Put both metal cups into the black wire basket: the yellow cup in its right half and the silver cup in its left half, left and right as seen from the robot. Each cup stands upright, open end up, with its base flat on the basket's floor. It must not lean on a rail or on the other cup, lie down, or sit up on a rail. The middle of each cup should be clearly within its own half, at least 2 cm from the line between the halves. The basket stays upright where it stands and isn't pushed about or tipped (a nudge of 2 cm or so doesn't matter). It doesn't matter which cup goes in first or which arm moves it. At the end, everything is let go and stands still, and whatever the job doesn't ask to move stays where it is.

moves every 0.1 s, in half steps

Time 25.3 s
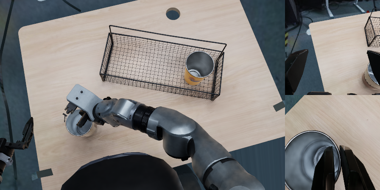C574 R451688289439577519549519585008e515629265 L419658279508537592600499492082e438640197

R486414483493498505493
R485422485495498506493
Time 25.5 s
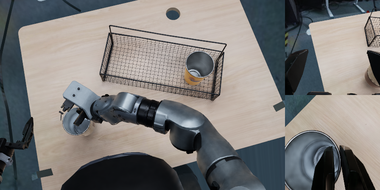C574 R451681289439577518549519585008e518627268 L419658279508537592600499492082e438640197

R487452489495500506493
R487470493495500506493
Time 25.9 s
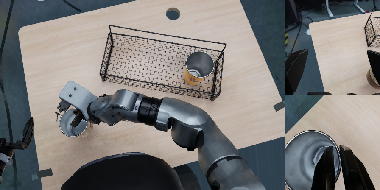C574 R450678287438577517548520585008e519626269 L419658279508537592600499492082e438640197

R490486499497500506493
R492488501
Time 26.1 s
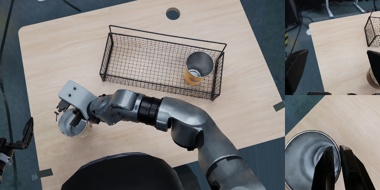C574 R450677287438577517548520585008e519626269 L419658279508537592600499492082e438640197

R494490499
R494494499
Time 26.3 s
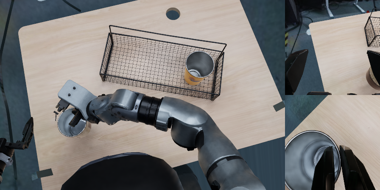C574 R449677287437576516548521585008e519626269 L419658279508537592600499492082e438640197

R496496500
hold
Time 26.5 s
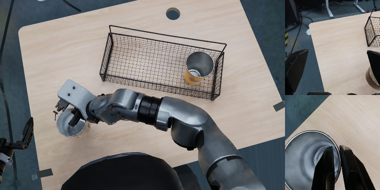C574 R449677287437576516548522585008e519626269 L419658279508537592600499492082e438640197

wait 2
R504484504500506500493
R507468507498512500493
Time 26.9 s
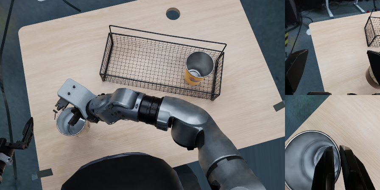C574 R449675288437576518550522584008e519626269 L419658279508537592600499492082e438640197

R523456514498518500493
R534450521498522500493
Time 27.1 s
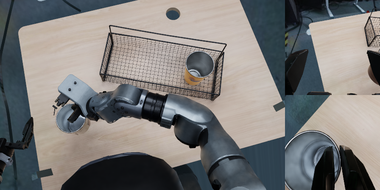C574 R452671290438576521555522581008e522625270 L419658279508537592600499492082e438640197

R547462532498526500493
R555478537496528500493
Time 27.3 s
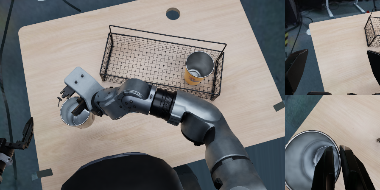C574 R456668294441576527561521576008e525626271 L419658279508537592600499492082e438640197

R558490544498532500493
R558494544498534502493
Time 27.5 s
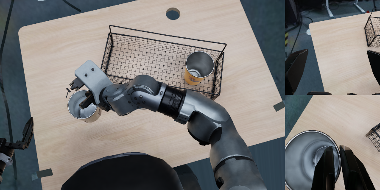C574 R462668298444576532569522569008e529626271 L419658279508537592600499492082e438640197

R560496546498536502493
R560496548498536502493
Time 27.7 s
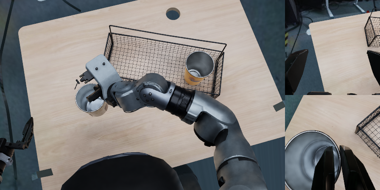C574 R466668301447577536574522563008e532627271 L419658279508537592600499492082e438640197

R562496548498538500493
R562498548500540500493
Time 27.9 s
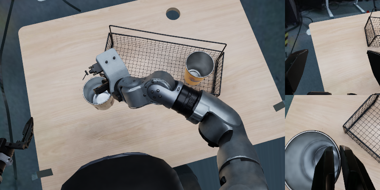C574 R472667306453577543583522552008e535628270 L419658279508537592600499492082e438640197

R564498548500542500493
R564498548500542500493
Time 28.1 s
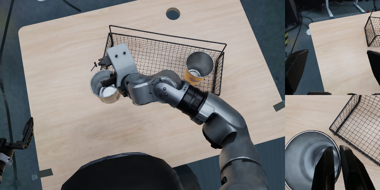C574 R478667310459577549589522541008e537629269 L419658279508537592600499492082e438640197

R566498548498542500493
R566498548498542500493
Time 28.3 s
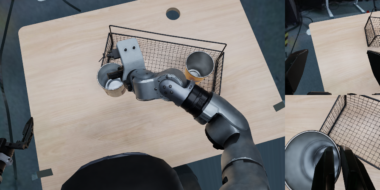C574 R483667315465577553593522530008e538629269 L419658279508537592600499492082e438640197

R570502551498544500493
R572504551498544498493
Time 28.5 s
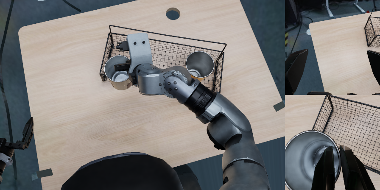C574 R487667318470577556595522521008e539629269 L419658279508537592600499492082e438640197

R572512549498542498493
R572518549498540498493
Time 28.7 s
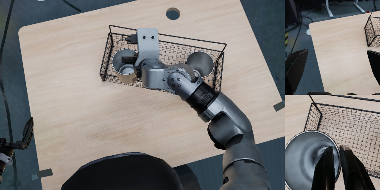C574 R494667323479578559597523506008e540629269 L419658279508537592600499492082e438640197

R566534544498538498493
R563548540500536496493
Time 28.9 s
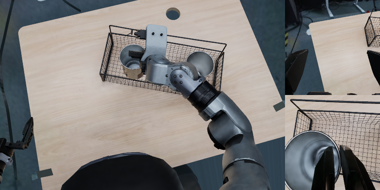C574 R499670327485578560597523494008e539629268 L419658279508537592600499492082e438640197

R549562531501532494493
R538568520501528494493
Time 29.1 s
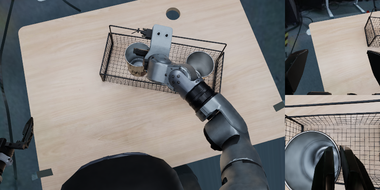C574 R502676329491579561596523484008e537630268 L419658279508537592600499492082e438640197

R527552511501518494493
R519542508505508492493
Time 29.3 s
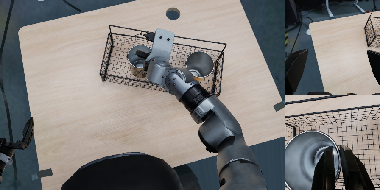C574 R503681329494579561595523479008e535631267 L419658279508537592600499492082e438640197

R514540505505500492493
R510540503503498494493
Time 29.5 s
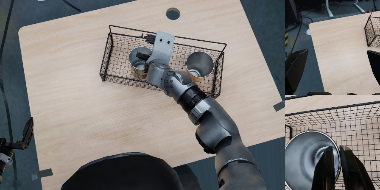C574 R504683329495579561595523478008e534632267 L419658279508537592600499492082e438640197

R508534503503498494493
R506520503503498494493
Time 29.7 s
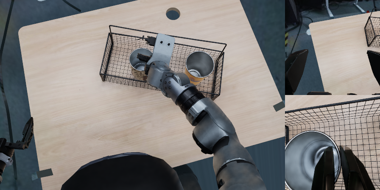C574 R504687329495579561595523478008e532632267 L419658279508537592600499492082e438640197

R508518503503498492493
R506514503503496494493
